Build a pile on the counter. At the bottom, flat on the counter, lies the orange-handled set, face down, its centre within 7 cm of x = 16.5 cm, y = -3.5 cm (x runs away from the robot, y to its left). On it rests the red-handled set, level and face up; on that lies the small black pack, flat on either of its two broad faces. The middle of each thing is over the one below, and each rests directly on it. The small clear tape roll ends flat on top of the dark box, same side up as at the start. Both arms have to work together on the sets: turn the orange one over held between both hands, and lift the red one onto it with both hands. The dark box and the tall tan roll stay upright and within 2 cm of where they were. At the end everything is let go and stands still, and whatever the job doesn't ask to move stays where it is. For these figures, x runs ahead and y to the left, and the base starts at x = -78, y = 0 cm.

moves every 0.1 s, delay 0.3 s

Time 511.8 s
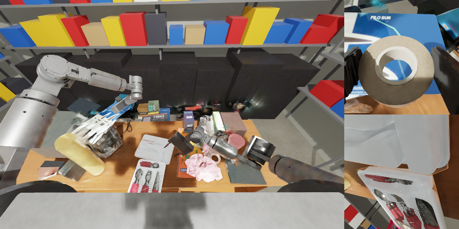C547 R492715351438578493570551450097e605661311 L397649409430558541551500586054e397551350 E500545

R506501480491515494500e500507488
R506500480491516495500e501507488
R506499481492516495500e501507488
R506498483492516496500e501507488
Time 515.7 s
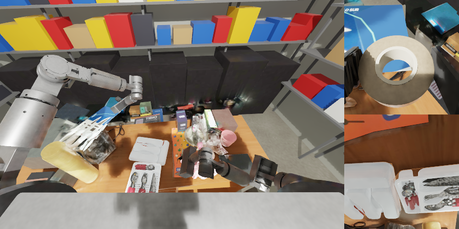C547 R507709323458590511475500403097e608672288 L398649410430558542552500586054e398551351 E500545

hold
hold
hold
hold
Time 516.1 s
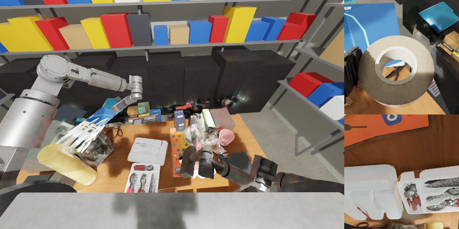C547 R507709323457590510476500403097e608672289 L397649409430558541551500586054e397551350 E500545

L503503503500502500490e501501500
L513509511500506498490e503505501
L527517521499512497490e507511501
L541524530499518497490e511516502
L554528535499523496490e513521502
L565531536498528496490e514524501
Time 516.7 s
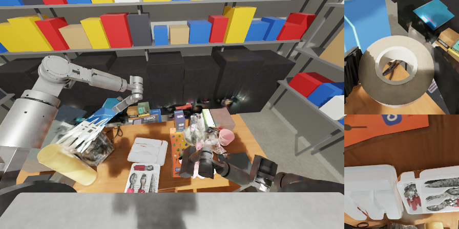C547 R507709323457590510476500403097e608672289 L403652415436560548559499580054e399554351 E500545

L575532534499531497490e516527500
L584532528500533497490e518530499
L591532520500535498490e519532498
L593529512501536500490e519533496
